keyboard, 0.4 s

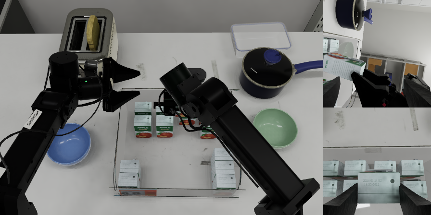R 58 704 419, -2 83 56, 100 3 -1, 50. L -75 652 446, 95 20 24, 17 -98 14, 74. Camera 898, -1 87 50, 100 1 0

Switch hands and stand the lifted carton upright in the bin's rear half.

R> d5 f6 w1 k6 x11 L> d1 f1 w4 i1 q1 j3
